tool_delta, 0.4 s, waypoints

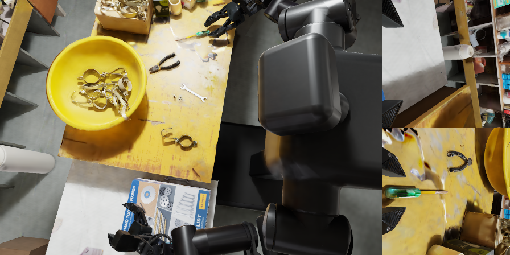R 76 1020 655, -79 57 -21, -26 0 97, 47. L -270 964 -129, -72 61 33, 42 0 91, 103. Camera 1047, 0 98 21, 100 0 0

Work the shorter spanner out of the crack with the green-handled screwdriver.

R496500509501500499499
